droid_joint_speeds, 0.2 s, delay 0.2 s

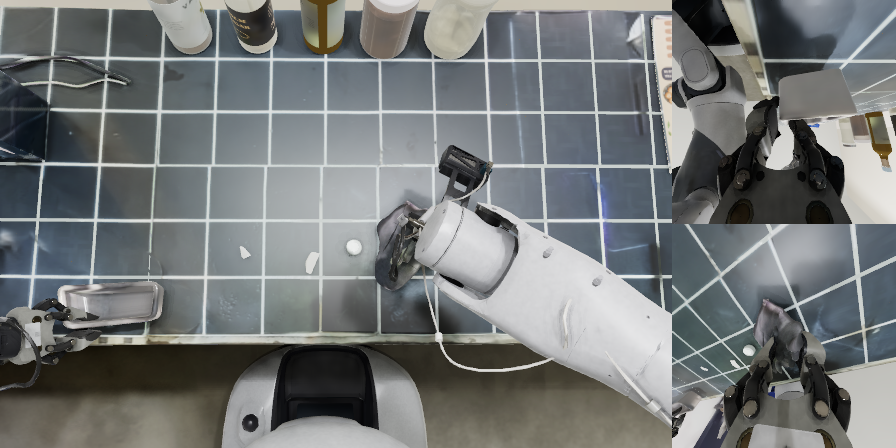R joints -116 65 125 -114 112 51 5, 395 -160 74, 21 -2 -98, -43 -90 -7, 28. L joints 79 43 -46 -115 -119 39 -42, 245 376 56, 9 -57 -82, 100 8 5, 10. Camera 301 2 857, 13 -2 -99, 0 -100 2

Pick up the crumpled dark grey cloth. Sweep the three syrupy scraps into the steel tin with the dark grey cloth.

[-0.07, 0.48, 0.18, 0.26, 0.48, 0.00, -0.16, 1.00, -0.20, 0.22, 0.33, -0.33, 0.10, -0.19, -0.03, 1.00]
